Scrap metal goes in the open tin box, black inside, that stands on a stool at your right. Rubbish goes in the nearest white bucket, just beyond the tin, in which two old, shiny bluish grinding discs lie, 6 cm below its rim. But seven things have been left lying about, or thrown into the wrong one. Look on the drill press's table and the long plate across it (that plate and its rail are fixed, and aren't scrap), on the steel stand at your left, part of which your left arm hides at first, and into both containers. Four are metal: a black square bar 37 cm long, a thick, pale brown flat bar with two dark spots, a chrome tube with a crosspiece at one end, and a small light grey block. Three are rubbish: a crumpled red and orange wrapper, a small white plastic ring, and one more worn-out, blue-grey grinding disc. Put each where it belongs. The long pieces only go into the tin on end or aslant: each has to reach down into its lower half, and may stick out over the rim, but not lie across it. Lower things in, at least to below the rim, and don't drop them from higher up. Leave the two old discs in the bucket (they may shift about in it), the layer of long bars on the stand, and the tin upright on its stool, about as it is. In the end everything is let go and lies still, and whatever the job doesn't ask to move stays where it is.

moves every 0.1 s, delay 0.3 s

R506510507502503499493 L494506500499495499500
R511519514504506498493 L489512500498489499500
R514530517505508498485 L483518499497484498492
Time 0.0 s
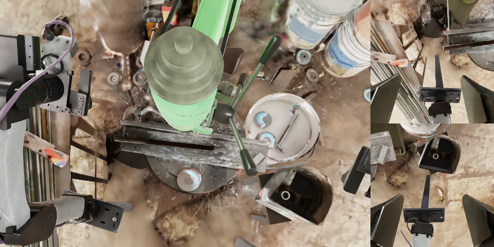C575 R601666259513590542594502467087 L434665313513588546597498476087

R516530517507510497489 L479517499498481498492
R515522515509511496493 L479511498501481499495
R513522511508510496487 L479510497502482499495
R511525508507510496488 L478512495501482500495
R510531505505510497493 L476514494500482500500
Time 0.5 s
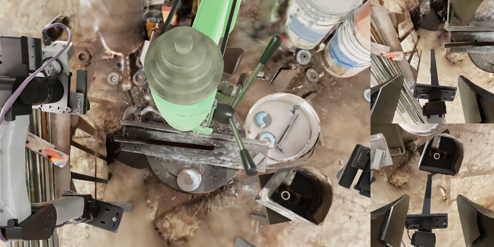C575 R604683263513591540592504461067 L429675312509592539600493493079

R510533504504511498500 L476516495499482501500
R511533505504511498500 L476517495499482501500
R511532504505511497500 L476517494499482501500
R512532503505511497500 L476517493500482501500
R512531503505511497500 L476517493500482501500
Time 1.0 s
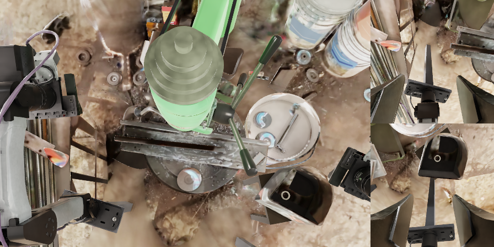C575 R604698263515592537589504454058 L421683310503594535599492512075

R513531504505511497500 L476516493500482501500
R513532504505511496500 L476517493500482502500
R512535504505511497500 L476518493499482502500
R512537504505511497500 L476519492499482502500
R513539504504511497500 L476519492499482502500
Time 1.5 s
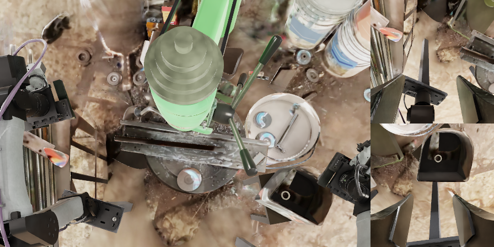C575 R605715263517592535585505447058 L412693307497596529594493533075

R513541504504511497500 L476520491499482502500
R513541504504511498500 L476520491498482502500
R513540503504511497500 L476521491498482502500
R513540503504511497500 L476523492498482502500
R512540503504511497500 L477525491497482502500
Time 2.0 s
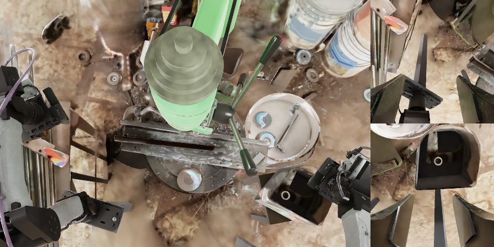C575 R605733261519592534580505440058 L404704303493597523585494552075

R512540502504511497500 L476527491497482502500
R512540502505511497500 L476529491496482502500
R511539501505510496500 L476530490496482502500
R511540501504510496500 L477531490496482501500
R510539501504509496500 L477532490496482501500
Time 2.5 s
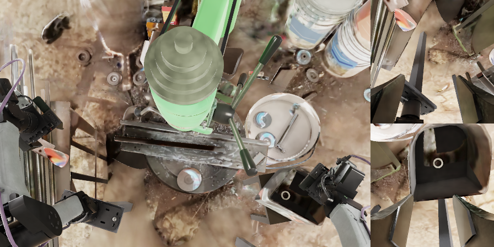C575 R606751260521592532574506433058 L396714299489598517572496569075

R510540501504509496500 L477534490496482502500
R510525502504507496500 L483524493497487502500
R508524500503506497500 L484526492497488502500
R507524499502505498500 L484529492498488502500
R503531493499505500500 L484535488496487501500
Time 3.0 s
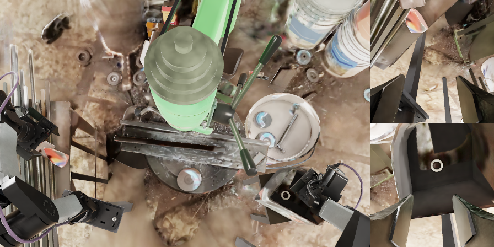C575 R605769257523593529570505429058 L389727295487599509557499582075

R501527490498505500500 L487530489496489501500
R503515495499504499500 L490524493497492502500
R506505499501504498500 L493520494498494502500
R506501499501504498500 L495519492497495501500
R505502497500504499500 L497517490496496501500
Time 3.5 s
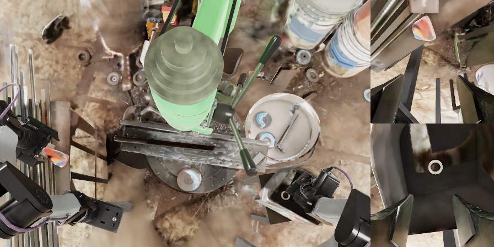C575 R605778256522593528569505428058 L385738292487599506547501588075

R504502496499504499500 L497514491496496501500
R503502495499504499500 L498512491496497501500
R502502495499503499500 L498511491496497500500
R501502496 L499511490496497500500
R500502496 L499511490496497500500
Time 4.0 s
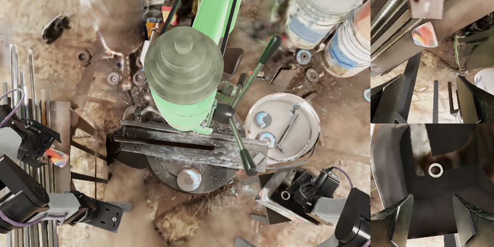C575 R606778257524593529568505427058 L384744292487599505544502590075

R499501498 L499510490496497500500
L499507491496497500500
L498504491496497500500
L499503491496497500500
L499503491496498500500
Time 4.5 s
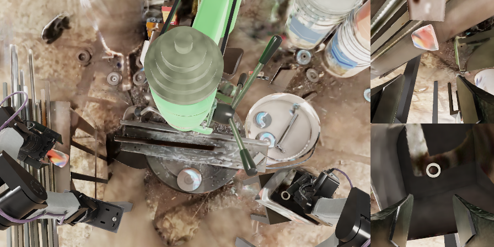C575 R606778256525593528567504426058 L384747291487599504544502590075

L499503491496498500500
L500502492497498500500
L501502493497499500500
L501501496
L500500498
hold
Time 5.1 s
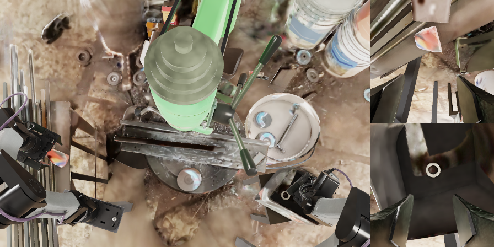C575 R606778256525593528567504426058 L384747290486599502542504591075

hold
hold
R503509505502500499500 L492511504502501501500
R506517511505499498500 L484522508505501504500
R507526511505499498500 L485533508505502504500
R508527515506499497500 L488536509505503504500
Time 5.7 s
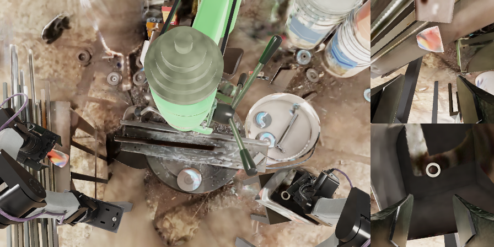C575 R606780256526592528567504426058 L383749289487599501541505591075

R510527518506498497500 L491532510505503503500
R510527519506498497500 L493528508504503503500
R508528515504498498500 L494522507504503502500
R505529511503498499500 L496519506503503501500
R504526509502498500500 L497515505503503501500
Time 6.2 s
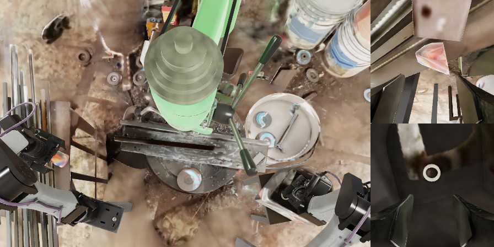C575 R606794255525593527567504426058 L382763288487599500541505591075

R503524508 L498513504502503501500
R503520508502498500500 L500511502501503500500
R503518508 L500510501
R503515508 L500507501
R503513508502498500500 L500504502
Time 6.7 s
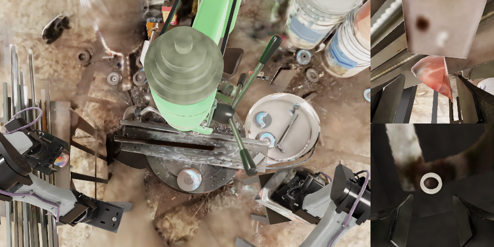C575 R605804254524593526567504425058 L382768287487599500541506591075

R502512506 L499501504
R501511505501498501500 L499501503
R501507505 L499501503
R502504506 L499501503
R502502506 L500501502
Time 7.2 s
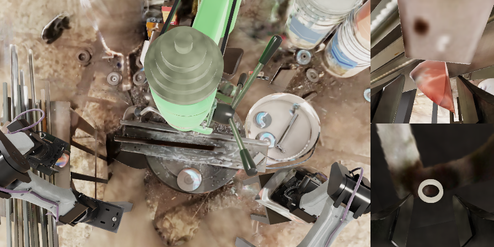C575 R605809254524593526567503425058 L383770287487599500541506591075

R501502505
R501502505 L501501501500501499460
R501502504 L501500501500501499460
R500502503 L501500501500500499460
R499502501 L501499502500500499460
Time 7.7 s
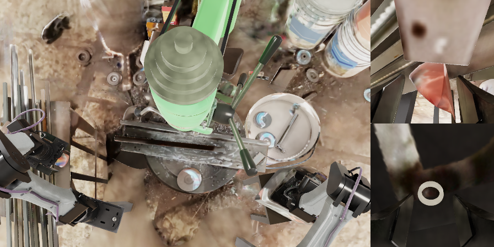C575 R606810255525593526567504425058 L382770287486599501543505590059

R498501499 L500499502501500499460
R498501499 L500499503501500499460
L499499503
R498501500 L499499503
R498501500500499501460 L499499503
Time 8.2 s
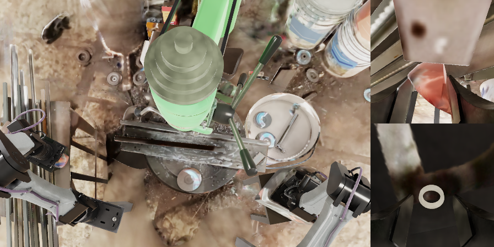C575 R606810256525593527568504426058 L382770287486599500543506590049

R499501500500499501460 L499499503
R498501500500500501460 L499499502
R497501500500500501467
R498501500500500501467
R498501500500500501467
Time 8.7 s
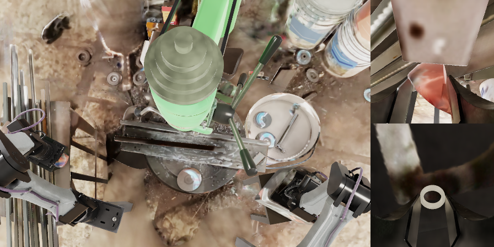C575 R607810255525593527568503427035 L382770288487599501543505590049

R498501500 L499496499
R498501500 L500492499
R498501500 L500483499
R498501500 L500473499
R498498500 L499463500
R498495500 L499459501
R498495500 L501469498
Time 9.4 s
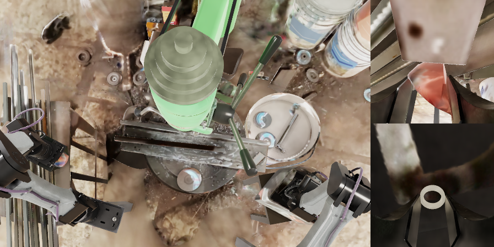C575 R607810255525593527568503427035 L382768288488599500543505590049

R498487500 L504482495
R498481501 L505491493
R499477503 L504493495
R502474503 L502493497
R504476504 L500493499
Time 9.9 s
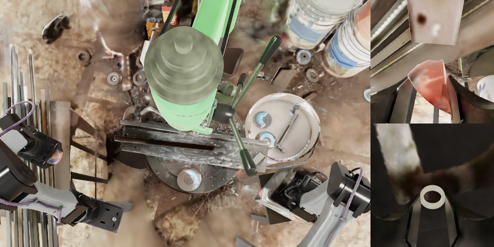C575 R606809255523593527568504427035 L382759289487599501543504590049

R503478503 L500494500
R503480501 L499496500
R503480501 L500498500
R503479502
R504481502
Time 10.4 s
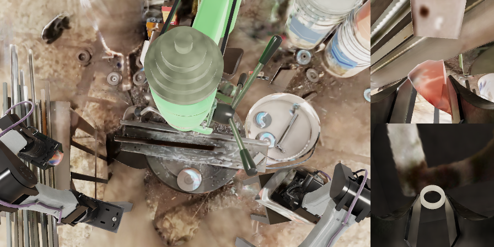C575 R606804256522594527569505427035 L382758288487599501543504590049

R504484502
R503487501
R503489501
R503488501
R504490503
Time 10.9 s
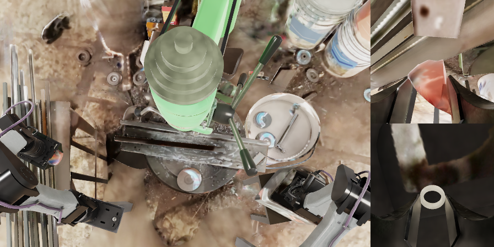C575 R605802255522594527569505427035 L382757288487599501543504590049

R503494502
R502498500
R501500498
hold
hold
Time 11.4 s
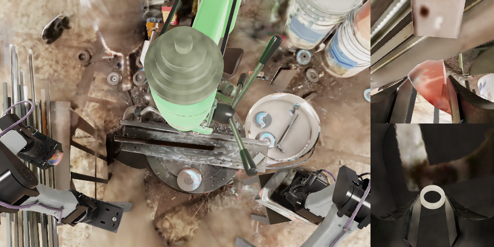C575 R606799256523593528569505427035 L382757288487599501543504590049

hold
hold
hold
hold
hold
hold
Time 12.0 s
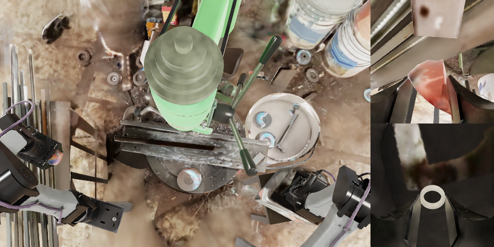C575 R606799256523593528568505427035 L382757288487599501543504590049

hold
R494489492496500503490 L509497498500506501490
R489478483492500505490 L517493497501512501490
R489480484493500505490 L515493498501511501490
R489477483492500505490 L518492500501514501490
R485475477490500507490 L523492498500516500490
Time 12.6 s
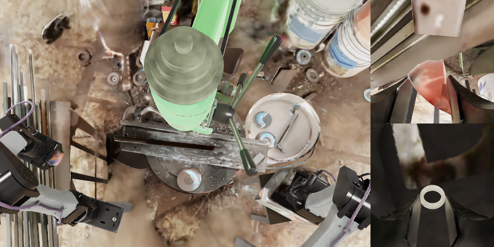C575 R605796254522594525568504427035 L384757287487599502545504589049

R484468475489500508490 L529492494500518499490
R489464488494500505490 L530490494501519500490
R492466499497500504490 L529491494501519500490
R494467507500500503490 L530491494500519500490
R493480503499500503490 L521495495499513499490
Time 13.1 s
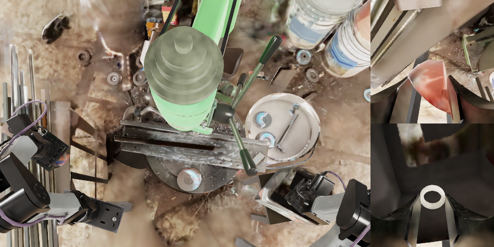C575 R603780251519596521568502426035 L393752287484598509561502579049

R493485513500497503490 L520496494499513499490
R494487524501496503490 L521496493500514499490
R497481538505495502490 L526493493501517500490
R500482536506496501490 L520494495501513500490
R498485538506495502490 L519495496501513500490
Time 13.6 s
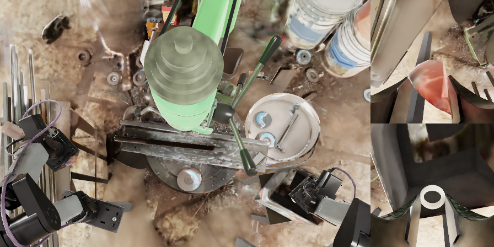C575 R602772255518596521569503427035 L402748286485598515574501567049

R494489540505494503490 L521496494501515500490
R492490546506492504490 L525495494501517500490
R491495550506492504490 L525493495502518500490
R488503548505492506490 L525493496503517500490
R486510544503492507490 L524494495503517501490
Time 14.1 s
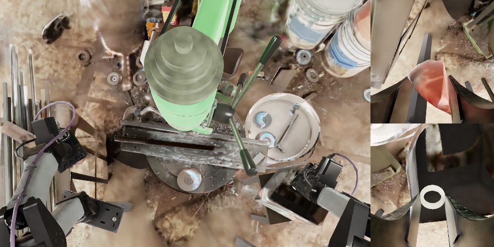C575 R603765269520594529573506432035 L409745286487597522583499555049

R484515543502491507490 L524494495503517501490
R485518544502491507490 L523494496503517501490
R485519546502491507490 L522494496503516501490
R484523545502492507490 L522495497504516500490
R484525543502492507490 L522495497505516500490
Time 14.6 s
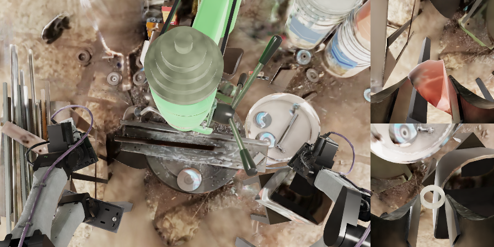C575 R600766288514592537579512440035 L420741286492594533594496534049

R484527542502492507490 L521495498505516501490
R484529541502492507490 L523494500506517501490
R484531541502492507490 L523493501506517500490
R484532540502492506490 L522493501506516500490
R483534538502492506490 L522493502507515500490
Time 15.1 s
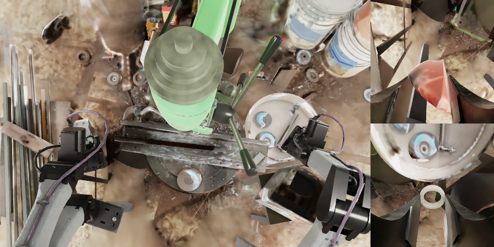C575 R598772303509591541582516445035 L429737286499591541599494514049

R483536536502492506490 L523493503508516500490
R483537535502492505490 L523493503508516500490
R484540534502492505490 L524492505509515500490
R484542532503493504490 L525491507510515500490
R484543530503493504490 L525491509512515500490
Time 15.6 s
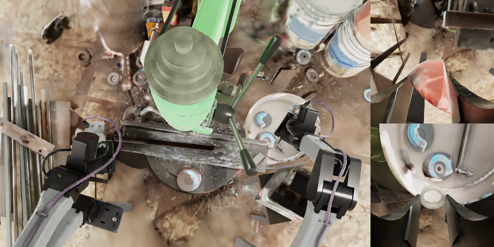C575 R595781319505589545585520451035 L439734285511587548599492492049

R484548525502493503490 L526489512514514499490
R485550523503494503490 L527487514515514499490
R486551518503494502490 L528486516515513498490
R488554510502495503490 L532484516517515498490
R490555506502495503490 L537482516519516497490
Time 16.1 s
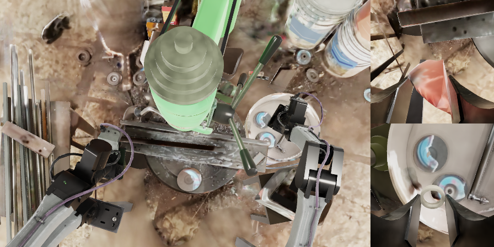C575 R592796331502588548587522456035 L451732283525582551594492468049

R492542505502496503490 L530484515516513497490
R492536504503496502490 L533483516517513496490
R492532505503496502490 L538481516519514495490
R493525507504496502490 L548479513522518495490
R492521504503496502490 L552478512522519495490
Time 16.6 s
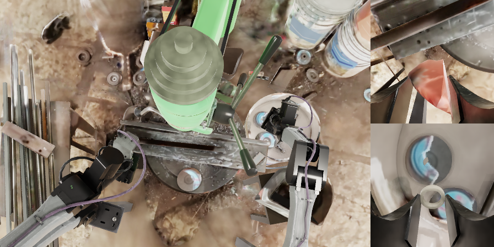C575 R591811331502589546587521456035 L462728284538574555585494448049

R492517502503496502490 L539480514519512495490
R492514503503496502490 L540481513519512494490
R492514503503496502490 L544481510520514494490
R492514503503496502490 L552481506521518495490
R492513501502496502490 L556482505522519495490
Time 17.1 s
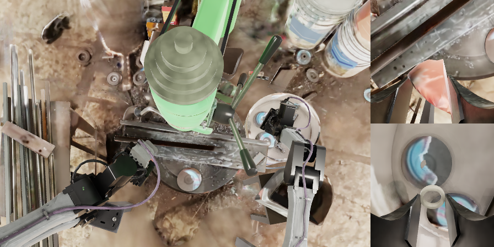C575 R591813332502588547587522457035 L476726282553565555571503429049

R494508500501497502490 L556481504523518495490
R497502502 L558479504523518494490
R500497504 L560476504524518492490
R501497504 L561475505524517491490
R501499501 L565471505525517490490
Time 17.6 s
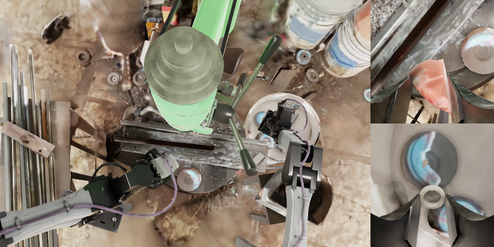C575 R589817332498588548588524459035 L492728278564560548548518414049

L568468505526517488490
L570466506526518487490
L567468506525517487490
L554468505520513487490
L551470503518512487490
